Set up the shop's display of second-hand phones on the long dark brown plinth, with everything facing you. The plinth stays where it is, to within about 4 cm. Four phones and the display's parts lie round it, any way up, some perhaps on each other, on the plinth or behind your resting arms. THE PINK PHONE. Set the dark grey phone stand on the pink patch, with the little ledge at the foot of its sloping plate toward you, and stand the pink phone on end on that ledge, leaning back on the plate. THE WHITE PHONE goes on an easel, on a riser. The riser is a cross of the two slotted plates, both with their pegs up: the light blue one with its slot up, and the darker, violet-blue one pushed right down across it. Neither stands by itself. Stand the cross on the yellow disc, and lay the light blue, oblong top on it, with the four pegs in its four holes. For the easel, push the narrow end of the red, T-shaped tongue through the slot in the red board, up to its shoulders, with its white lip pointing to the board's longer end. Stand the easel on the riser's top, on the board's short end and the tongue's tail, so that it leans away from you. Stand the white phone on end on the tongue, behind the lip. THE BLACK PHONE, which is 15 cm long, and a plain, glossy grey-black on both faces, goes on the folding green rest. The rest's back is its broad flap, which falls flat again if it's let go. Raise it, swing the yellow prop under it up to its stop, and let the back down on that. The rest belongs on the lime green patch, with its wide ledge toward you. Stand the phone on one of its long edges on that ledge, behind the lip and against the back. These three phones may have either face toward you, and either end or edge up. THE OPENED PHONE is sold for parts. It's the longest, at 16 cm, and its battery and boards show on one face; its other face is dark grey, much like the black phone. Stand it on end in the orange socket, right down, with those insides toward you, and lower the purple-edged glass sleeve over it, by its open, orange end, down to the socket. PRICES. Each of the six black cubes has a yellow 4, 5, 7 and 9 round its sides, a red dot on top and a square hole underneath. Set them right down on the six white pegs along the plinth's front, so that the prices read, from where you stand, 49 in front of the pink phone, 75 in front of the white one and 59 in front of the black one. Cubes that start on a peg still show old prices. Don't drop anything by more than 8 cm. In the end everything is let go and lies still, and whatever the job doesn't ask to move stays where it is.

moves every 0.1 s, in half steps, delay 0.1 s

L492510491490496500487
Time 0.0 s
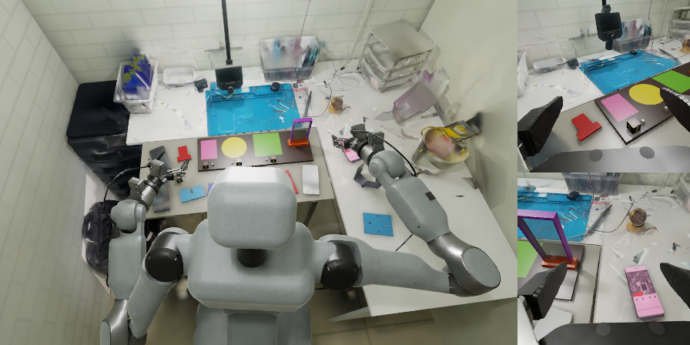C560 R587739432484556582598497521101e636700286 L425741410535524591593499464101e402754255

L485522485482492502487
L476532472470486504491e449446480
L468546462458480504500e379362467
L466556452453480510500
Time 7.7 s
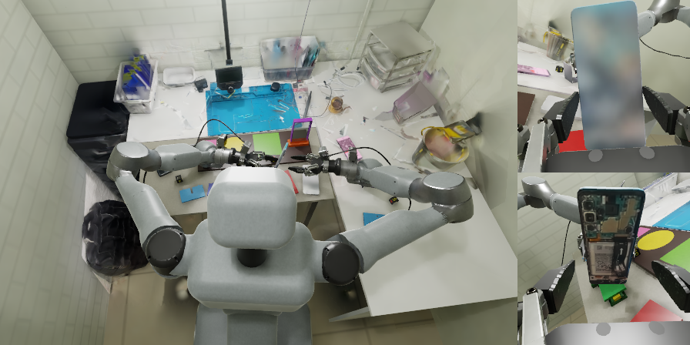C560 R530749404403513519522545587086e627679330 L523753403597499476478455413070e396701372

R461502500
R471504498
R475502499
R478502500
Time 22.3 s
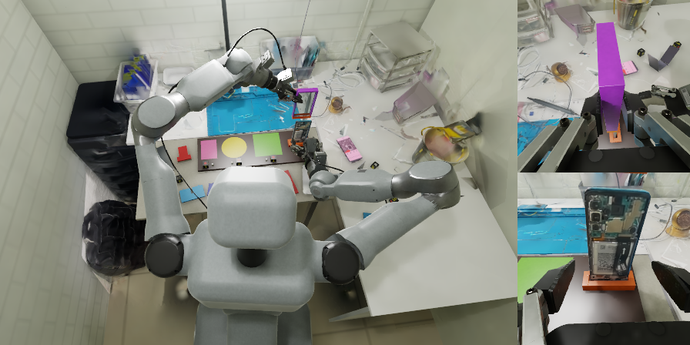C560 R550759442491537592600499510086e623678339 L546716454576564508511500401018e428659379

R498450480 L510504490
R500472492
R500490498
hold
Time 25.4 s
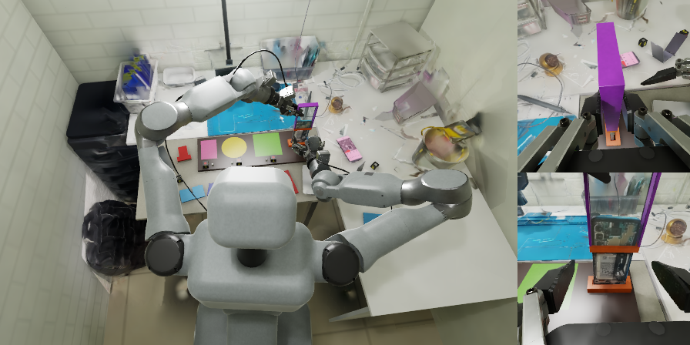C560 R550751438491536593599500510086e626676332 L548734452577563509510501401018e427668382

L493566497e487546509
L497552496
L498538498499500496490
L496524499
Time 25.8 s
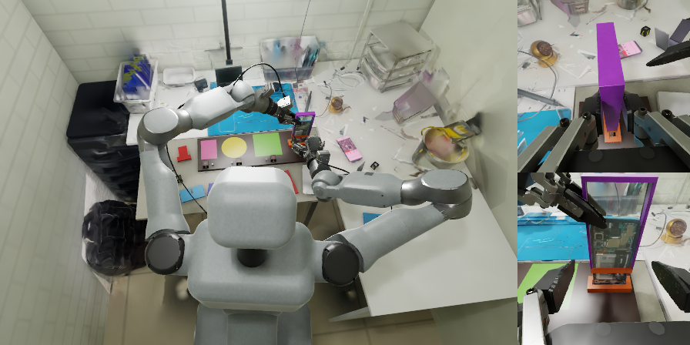C560 R550751438491536593599500510086e626676332 L547746452578563509510501401018e425676384

L496522499
L500522498
L498522500
L498520500
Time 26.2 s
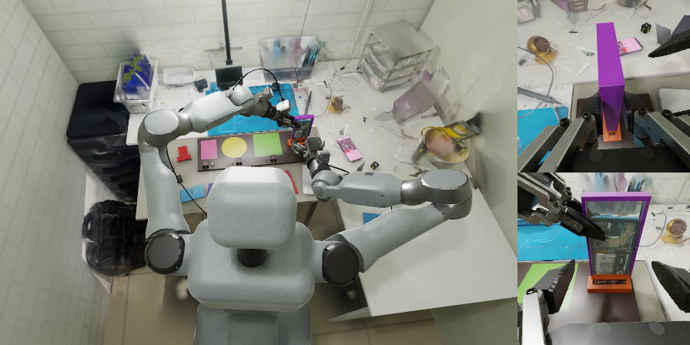C560 R550751438491536593599500510086e626676332 L547751451578562509510501401018e425679384

L496516503
L496516503
L498516502e492520502
L498514502e492520502
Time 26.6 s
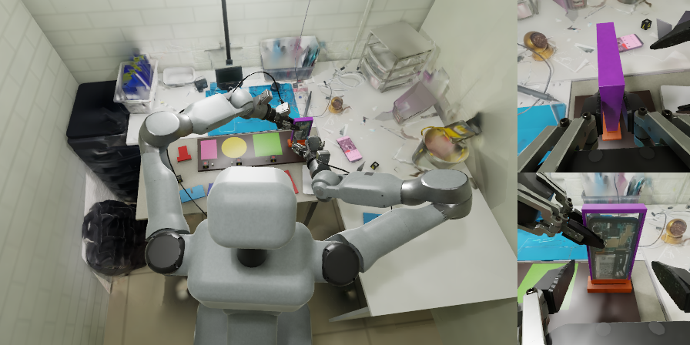C560 R550751438491536593599500510086e626676332 L547754451578562508510501401018e425680384

L498506502
L497500505
L497500505
L497500505
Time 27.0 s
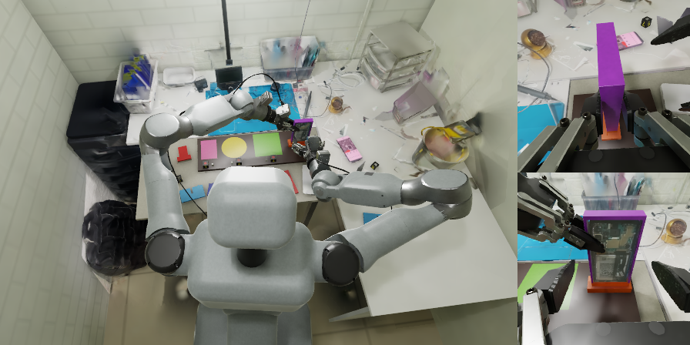C560 R550751438491536593599500510086e626676332 L547755451578562508510501401018e424683385

hold
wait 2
L500500500502500500519
L500500500502500500519
L501500496500500500516
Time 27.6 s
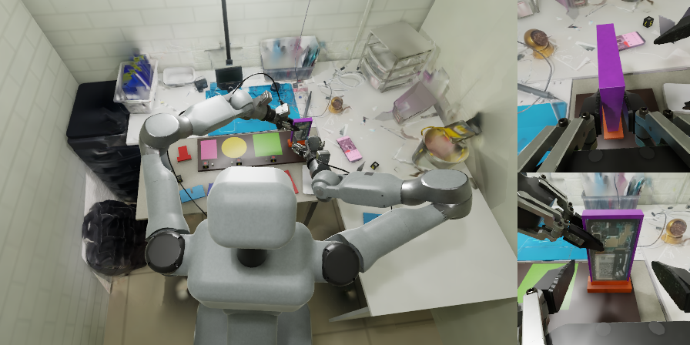C560 R550751438491536593599500510086e626676332 L546755452578562509511501401026e424683385

L501502496500500500505
hold
hold
hold
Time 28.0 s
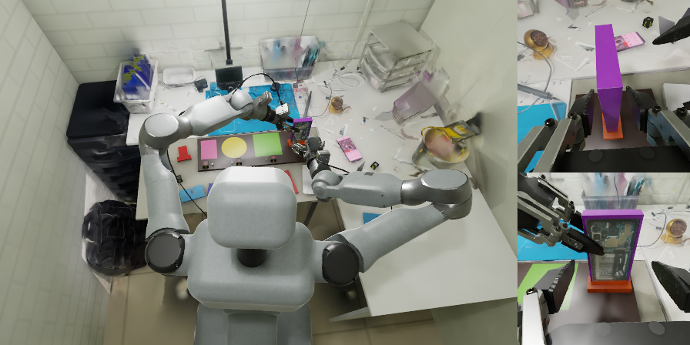C560 R550751438491536593599500510086e626676332 L546755451578562509511501401036e423683384

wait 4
R500500500500500500487 L483488497500500500538
R500500500500500500487 L465474497500500500538
R484506491497492496491 L435468493497500505527
R465510481493484493500 L417470482496502511509
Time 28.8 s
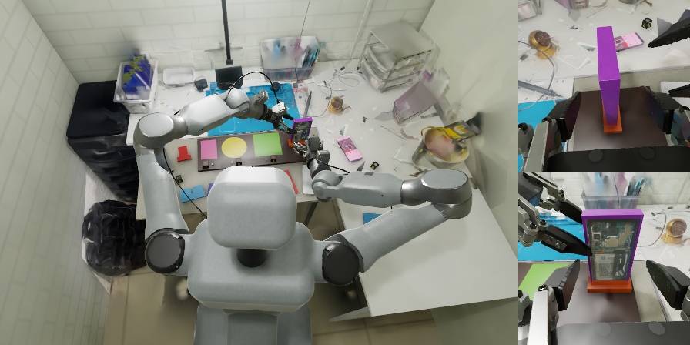C560 R549751438490537592599499511076e626676331 L541752451578562509511501401069e419680383

R439518463488472490500 L397500474493504526500
R419524453487462486500 L385530464489506537500
R410528447484456483500 L381540457491506537500
R405530444482454481500 L379538455491504535500
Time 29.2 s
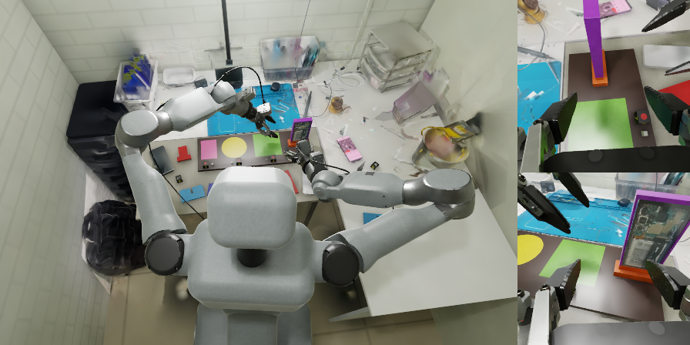C560 R535756430473547584594493534075e626673331 L519754445565576503508497400074e411671378

R403528444484454483500 L381536449491504535500
R403528444484454483500 L385532446494504532500
R405530446484454481500 L386530440495502527500
R404526450484454481500 L385530436495498526500
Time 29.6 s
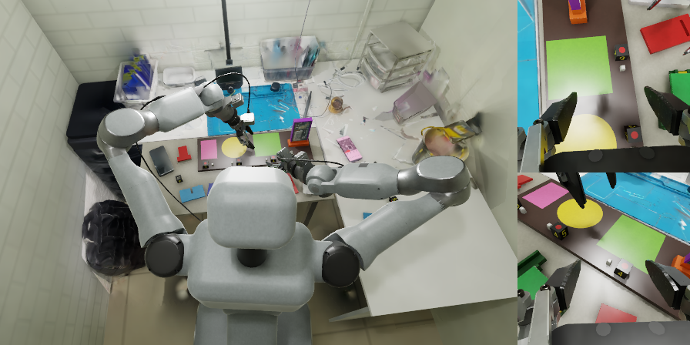C560 R514763416454562564575488565075e619666338 L495761435545589498507494400074e404663372

R404526450484454481500 L386530431497498523500
R405524452484454483500 L388528431498498521500e459456447
R405526452484454483500 L390526429499496516500e457456439
R405530452484456481500 L389524427499494515500
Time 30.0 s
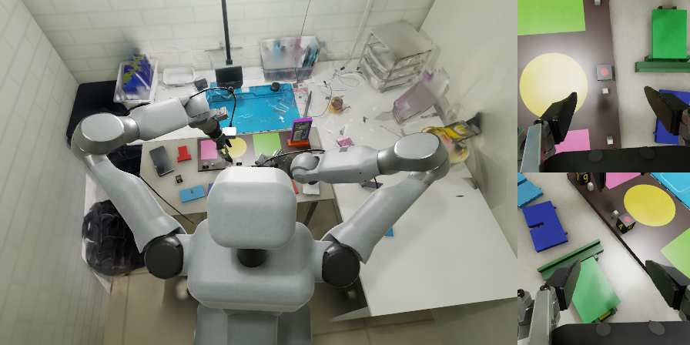C560 R494769404446576536546490588075e605658351 L471767422531595498510494401074e393657361

R409528453484458483500 L390524422500492512500
R412526457487458484500 L394522420502490510500
R433520471489468488500 L397520415503488504500e433492399
R450514484492480491500 L401518414502488502500e434498389
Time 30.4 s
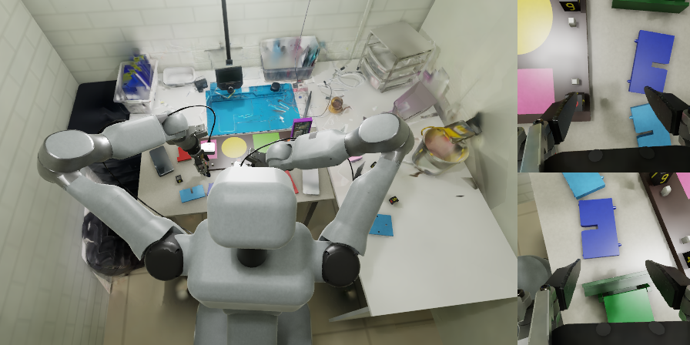C560 R476775392448585510515498599075e586655364 L448772407523597501517497402074e379655344

R477508497497490496500 L402514412504486499500
R492502502e501514506 L413510412504484497500
Re511514502 L440506426503488495500e456526384
L461502449503492495500e487494417
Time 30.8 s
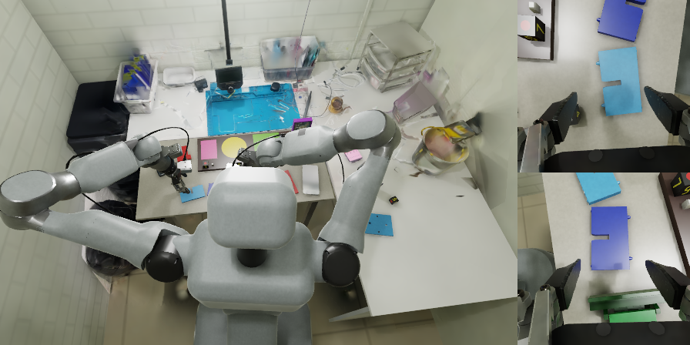C560 R471776391450587505508499600075e579655367 L429775391523597506527500404074e365660320

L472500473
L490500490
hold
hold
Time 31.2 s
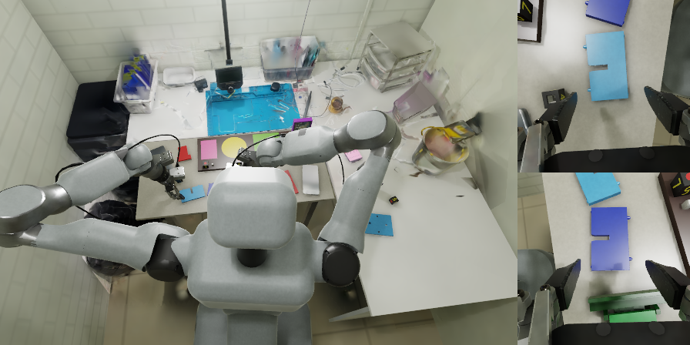C560 R471776391450587505508500600075e580656368 L425775386524597508529501404074e364660311

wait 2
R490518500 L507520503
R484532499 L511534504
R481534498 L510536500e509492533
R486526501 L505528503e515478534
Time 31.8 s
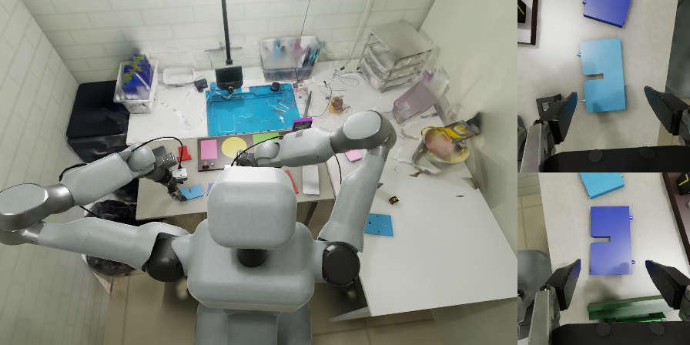C560 R469780391450586504508500600075e578659370 L427779386525597508529501404074e364662313

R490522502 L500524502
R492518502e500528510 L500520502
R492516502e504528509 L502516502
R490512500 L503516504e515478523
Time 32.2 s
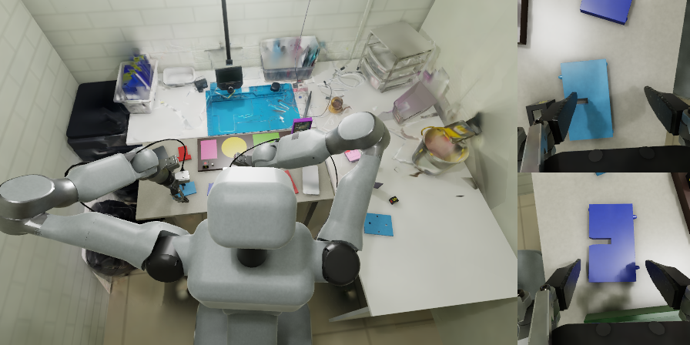C560 R467784391450587504508500600075e576663372 L427784386524597508529501404074e365660318

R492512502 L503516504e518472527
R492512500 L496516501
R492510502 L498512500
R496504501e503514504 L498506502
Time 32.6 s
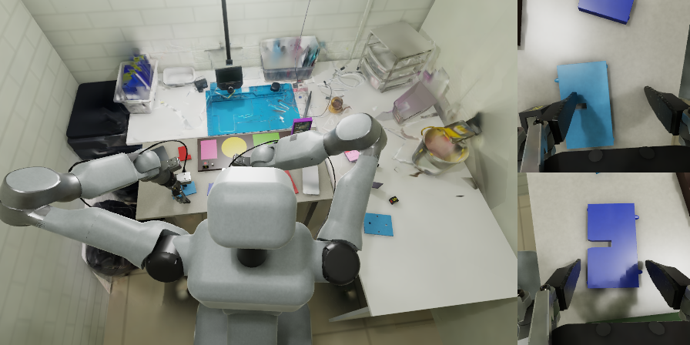C560 R466786392450587504508500600075e575666373 L428786387524597508529501404074e368657322

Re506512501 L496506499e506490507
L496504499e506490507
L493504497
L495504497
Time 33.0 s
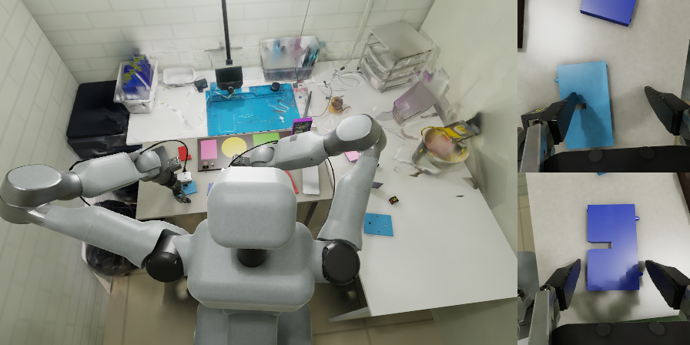C560 R465787392450586504508500600075e576667373 L429786387525597508529501404075e368656323

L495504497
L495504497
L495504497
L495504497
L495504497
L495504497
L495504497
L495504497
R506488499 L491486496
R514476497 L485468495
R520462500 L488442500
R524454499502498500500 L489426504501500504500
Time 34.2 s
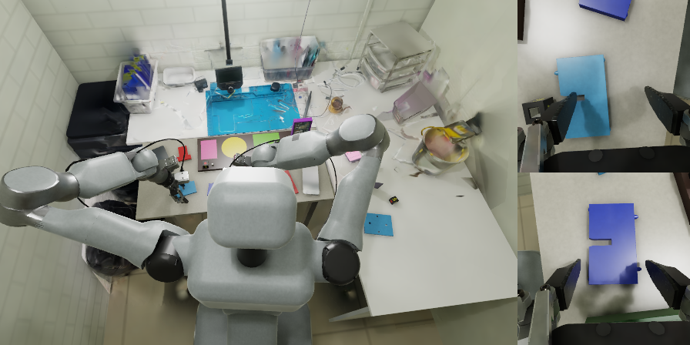C560 R467784391450587504508500600075e578665372 L426783386524597507530500405075e370653322

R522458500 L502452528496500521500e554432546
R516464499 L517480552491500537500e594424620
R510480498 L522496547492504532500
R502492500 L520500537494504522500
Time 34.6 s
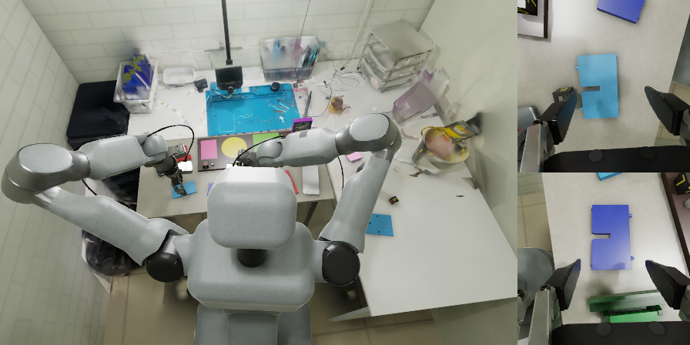C560 R471777391450587505508499600075e582660368 L426775391507600502531500405075e380641330

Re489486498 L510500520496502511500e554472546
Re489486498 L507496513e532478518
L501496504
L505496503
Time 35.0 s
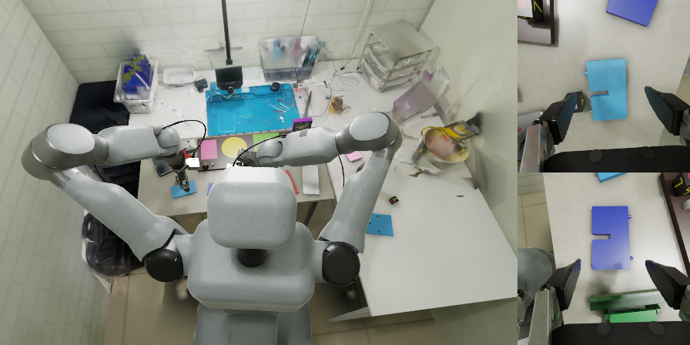C560 R471776391450587505508499600075e582658368 L427775394499600499530500405075e389637340

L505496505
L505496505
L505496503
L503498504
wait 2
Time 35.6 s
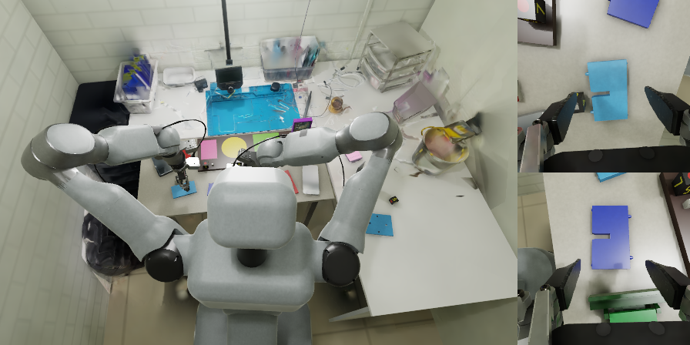C560 R472776391450587505508499600075e581658368 L428775395499600500530500405075e390637340

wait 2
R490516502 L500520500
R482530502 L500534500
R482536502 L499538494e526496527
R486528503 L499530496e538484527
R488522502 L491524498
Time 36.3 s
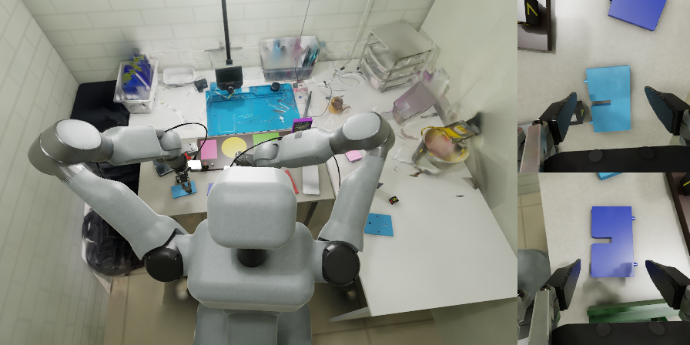C560 R468781391450587505507499600075e578661371 L429780395500600501530500405075e392638344

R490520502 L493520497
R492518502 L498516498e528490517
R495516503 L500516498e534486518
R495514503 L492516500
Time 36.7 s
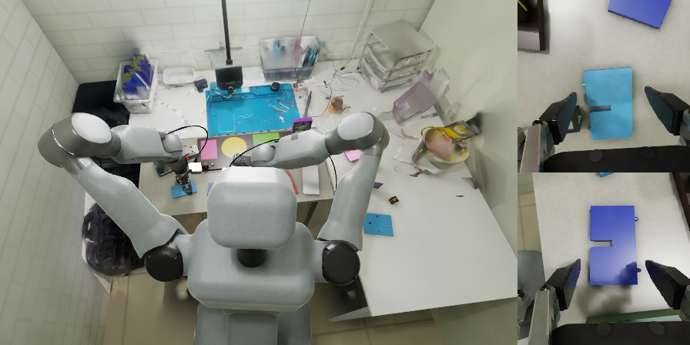C560 R466784391450587505507499600075e576664372 L429784395500600500530500405075e397637348

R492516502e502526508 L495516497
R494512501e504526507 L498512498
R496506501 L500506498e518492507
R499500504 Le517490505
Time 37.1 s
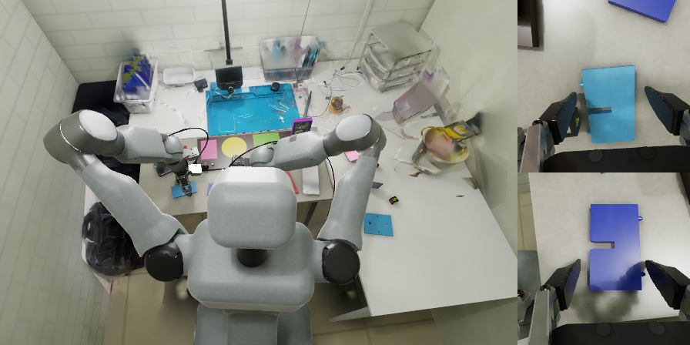C560 R465787391450587504507499600075e576667374 L428787395500600500530500405075e399637350

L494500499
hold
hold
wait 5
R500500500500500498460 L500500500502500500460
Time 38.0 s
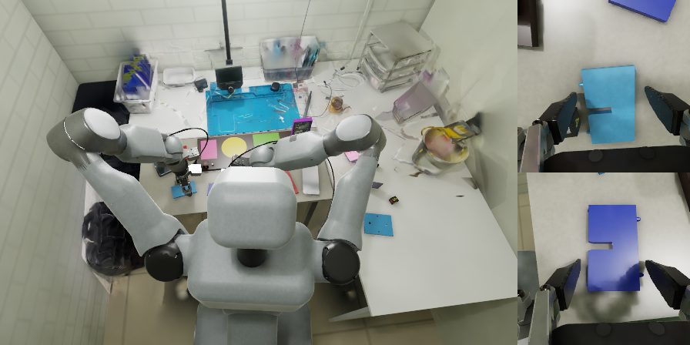C560 R465787391450587505507499600075e576667374 L428787395499600500530500405075e401636351

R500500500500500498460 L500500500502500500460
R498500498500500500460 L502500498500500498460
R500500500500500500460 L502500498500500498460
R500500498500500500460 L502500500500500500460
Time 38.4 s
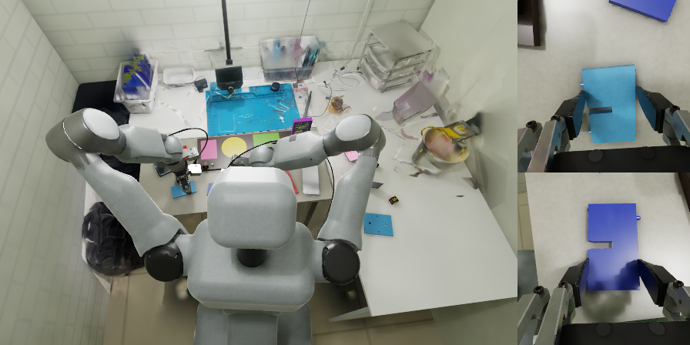C560 R465787392451587505508499600056e576667374 L428787395500600501530501405056e400636350

R500500498500500500460 L502500500500500500460
R500480498 L502482498
R500460498 L500462498
R508438527507494507490 L509440506511504494490
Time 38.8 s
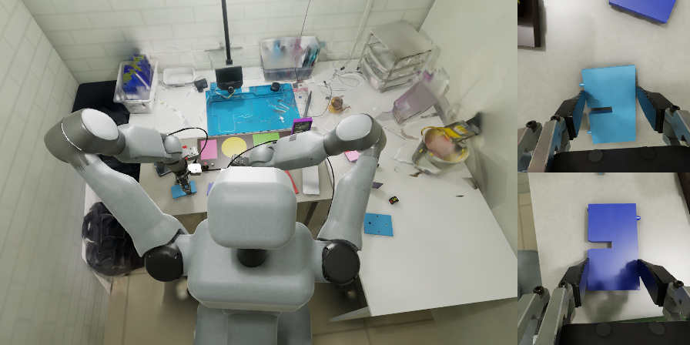C560 R465785391451587504508499600056e577666373 L428785394500600500530500405056e400634348

R516430550515488513490 L519430512522508487490e475462419
R530438588526482519490 L533440514534514479490e448480404
R540452606531478522490 L538454515542518475490
R543458612533478524490 L544460507541516471490
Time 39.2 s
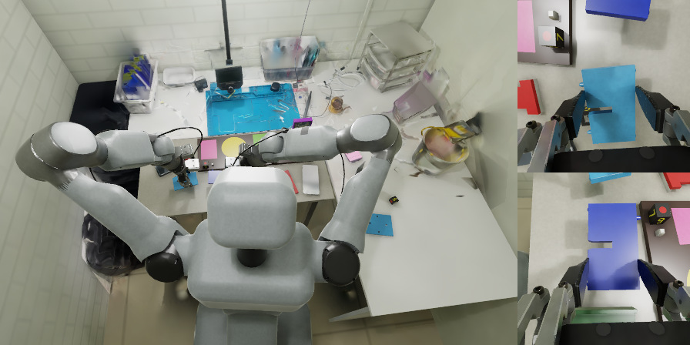C560 R468771403440580509495486599056e584662368 L433772398512597520523517404056e393630333

R534456607536476525490 L545458509541516471490
R525456595538474525490 L543458510543518471490
R523454591538476525490 L541460510543516471490e436552427
R512450581538476525490 L541462510541516471490e441558443
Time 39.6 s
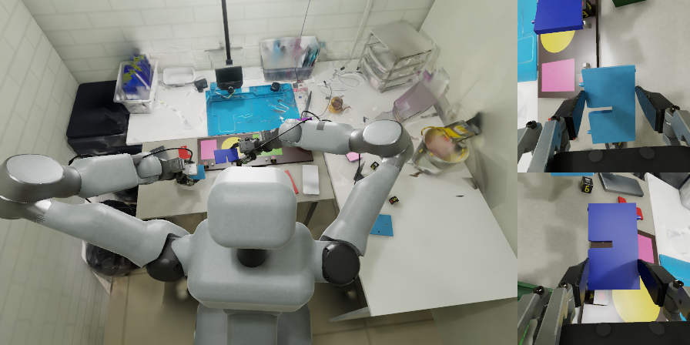C560 R473761422423563514481457588056e592666366 L442764401536582546515543411056e379636316

R506446578540476525490 L543460512541516471490
R485432564540476525490 L539460512541516471490
R468424553540478525490 L537462513541516471490
R436424509532484518490e494524509 L532466516539514472490
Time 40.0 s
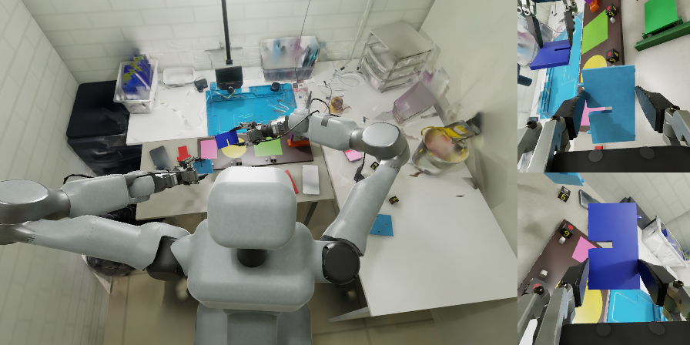C560 R472748435411543514476430567056e593672367 L452754404558554561515566427056e369649308

R421432475523490512490e497512505 L530468516538514474490
R410442437510494508490 L519478514529510480490
R415462423 L511486512520506486490
R449490429 L504492507511502494490
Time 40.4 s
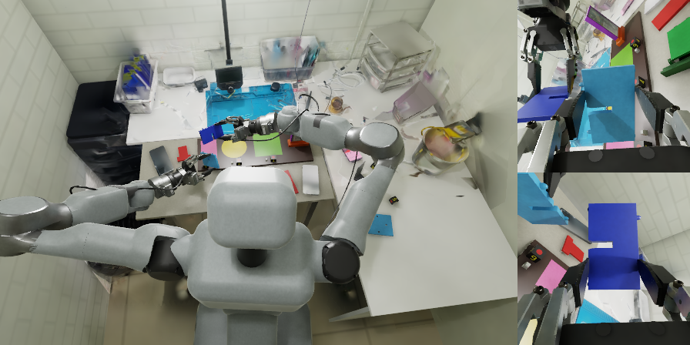C560 R457736430407535515478420555056e591674368 L458748406571527565521579443056e362665307

R479516445 L499498504
R500520478
R502512489
hold
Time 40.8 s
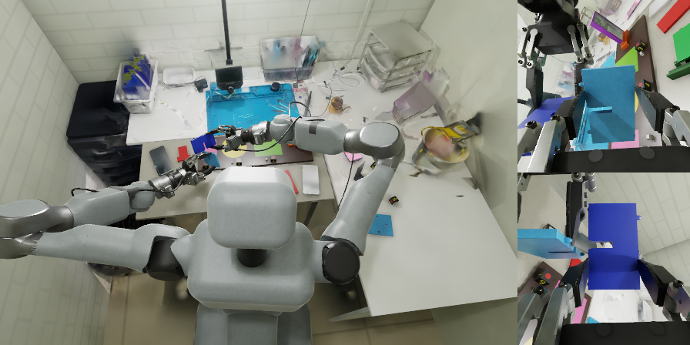C560 R452737421407535513478420555056e591672368 L459747407572524565522581445056e361669307

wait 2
R504506499
R509510496
R511512494
R507508494
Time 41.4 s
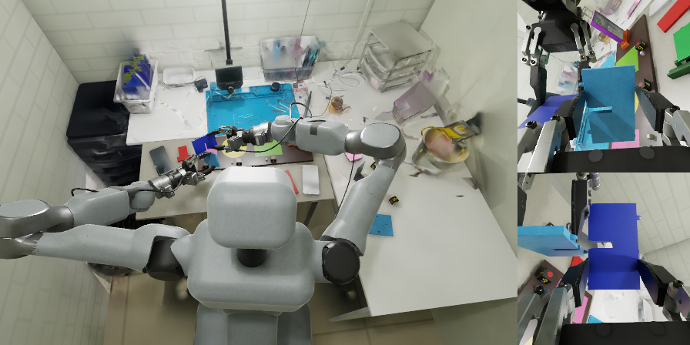C560 R453738421407535513478419555056e592673368 L459747407572524565522581446056e361669307

R502504498
hold
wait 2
R501506496
R503510493
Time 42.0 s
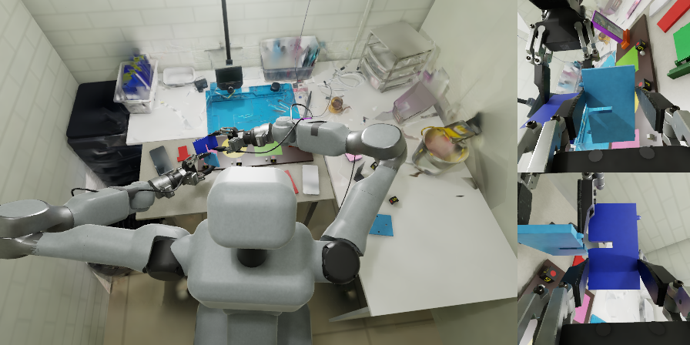C560 R454739421407535513478420555056e593673367 L459747407572524565522581446056e361669307

R503510493
R503510493
R503512493
R503510493
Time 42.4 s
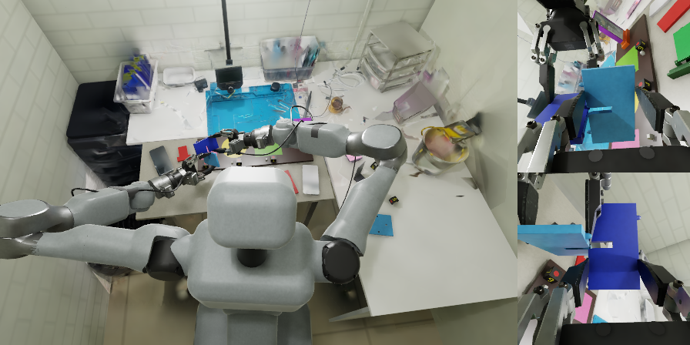C560 R454741419407534513478419555056e593674367 L459747407572524565522581446056e361669307

R502506498
hold
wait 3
R503510493
R505520487
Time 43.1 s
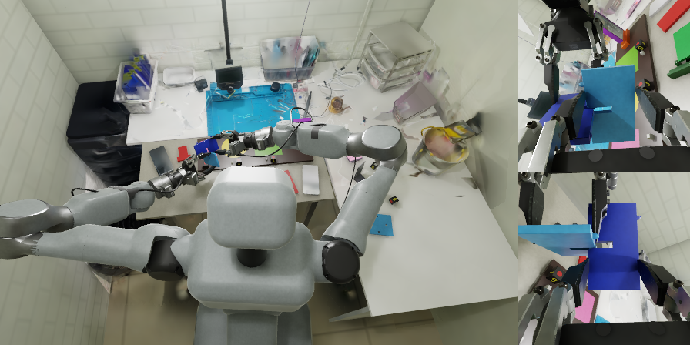C560 R455742419407535513478419555056e593674367 L459747407572524565522581446056e361669307

R508526480
R508526480
R507524482
R505520485500502500490
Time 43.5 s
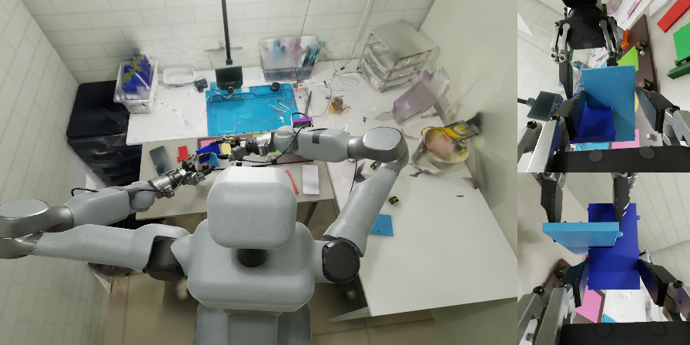C560 R456746416407535514478419555056e595676367 L459747407572524565522581446056e361669307

R504516489
R503510493
R503508493
R503510493
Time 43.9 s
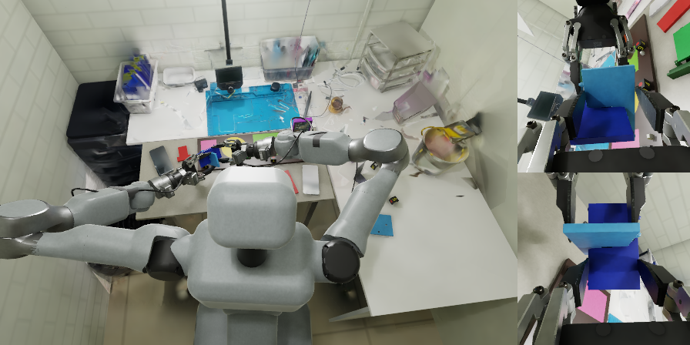C560 R457749414407535514479419555056e596678367 L459747407572524565522581446056e361669307

R504514491
R504514491
R503510493
R502504498
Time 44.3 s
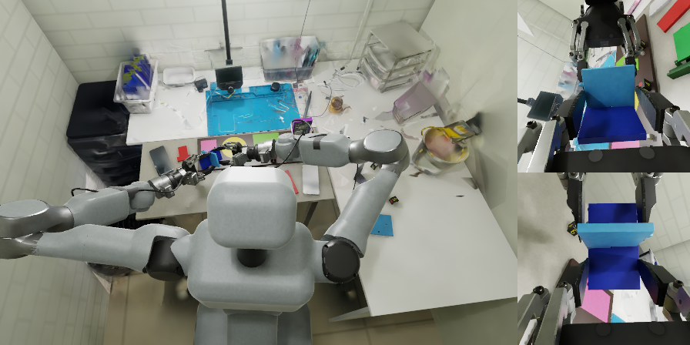C560 R457751412407534514479419555056e596678366 L459747407572524565522581446056e361669307

hold
hold
hold
R500500500500500500514
R500500500500500500513
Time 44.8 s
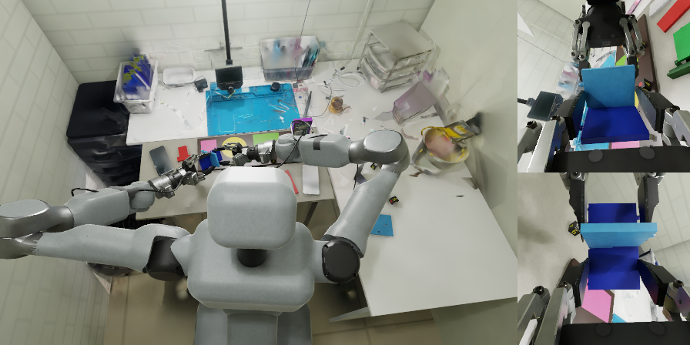C560 R457751412407534514479419555056e596679366 L459747407572524565522581446056e361669307

R500500500500500500511
hold
hold
hold
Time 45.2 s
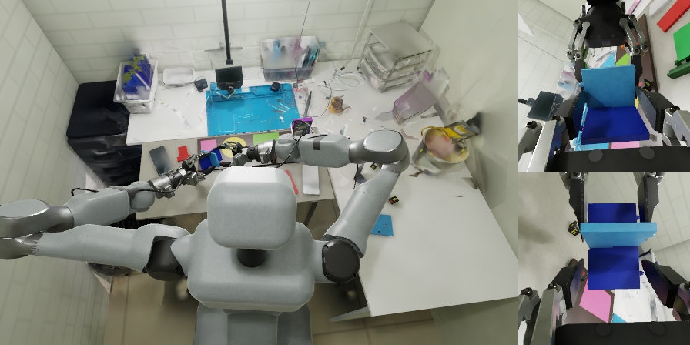C560 R457751412407534514479419555067e597678366 L459747407572524565522581446056e361669307

hold
R522492496
R544484493
R544482495489516496500 L495502515509496502490
R531486494476532495500 L491502528516494507490
R515488483471536496500 L490510543528490515490
